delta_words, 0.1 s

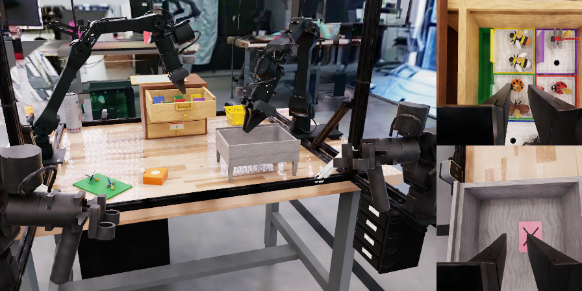R 87 367 1103, -43 87 -23, -23 15 96, 18. L -125 303 1329, 33 94 10, 27 1 -96, 18. Camera 503, 0 36 93, 100 0 0

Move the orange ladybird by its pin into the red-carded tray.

R right 0 open 1 L right 1 down 7 tipaway 0 close 1
